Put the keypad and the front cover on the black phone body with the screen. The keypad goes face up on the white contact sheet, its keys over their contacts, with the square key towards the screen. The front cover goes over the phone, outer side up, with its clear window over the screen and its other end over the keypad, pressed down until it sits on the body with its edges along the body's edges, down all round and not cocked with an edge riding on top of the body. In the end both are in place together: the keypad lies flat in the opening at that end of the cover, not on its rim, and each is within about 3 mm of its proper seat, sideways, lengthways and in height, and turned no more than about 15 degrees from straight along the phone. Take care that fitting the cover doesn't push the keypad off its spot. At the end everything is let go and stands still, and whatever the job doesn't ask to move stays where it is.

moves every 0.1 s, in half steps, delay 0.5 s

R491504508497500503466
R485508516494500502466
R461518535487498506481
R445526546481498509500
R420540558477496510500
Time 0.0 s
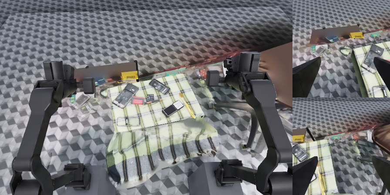C557 R576649374497564577600500504087 L422653369500567574600500500086

R406550563473498508500
R393560558471498507500
R394566549473498505500
R392572538476498503500
R392576529476500500500
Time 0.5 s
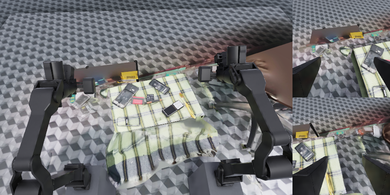C557 R566654382492572569600505506054 L422653369500567574600500500086

R393580518476502497500
R395582511478500496500
R397586501479500495500
R398588494481500493500
R407582486485500492500
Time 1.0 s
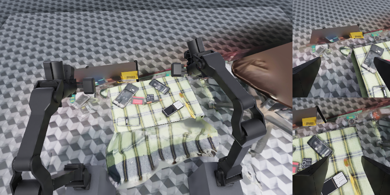C557 R540670394488585551599511506052 L422653369500567574600500500086

R419578481486500494500
R437562484490502495500
R451550484492502494500
R471532488496500496500
R482520492497500497500
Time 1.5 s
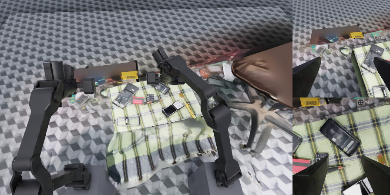C557 R514692394493594534600506504052 L422653369500567574600500500086

R492510497
hold
hold
hold
hold
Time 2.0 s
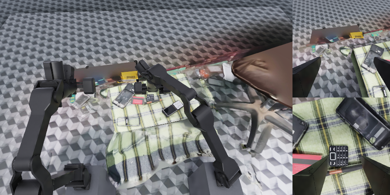C557 R501705390498596527600501504052 L422653369500567574600500500086

R500506500
R496512498
R490528495
R486536494499498501500
R492538494
R496534496
R497524497
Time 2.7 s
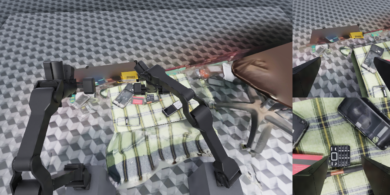C557 R500707390498596527600501504052 L422653369500567574600500500086

R499514499
R500506500
R499504499
R500504500
R500504500
